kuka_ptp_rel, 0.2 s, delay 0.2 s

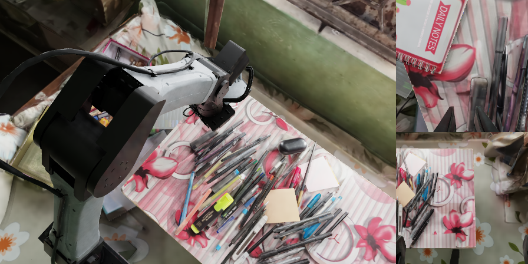R joints -13 78 99 -85 -6 -12, 274 -276 418, 45 0 -89, 0 -100 0, 98. L joints 0 121 75 -34 0 12, 409 231 81, 16 1 -99, -21 -98 -4, 18. Camera 161 77 774, 26 21 -94, 62 -78 0

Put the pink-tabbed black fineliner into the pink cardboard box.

L: PTP_REL {A1 -1.03, A2 2.07, A3 2.44, A4 -0.37, A5 -0.03, A6 -0.86}
L: GRIP(17.0)
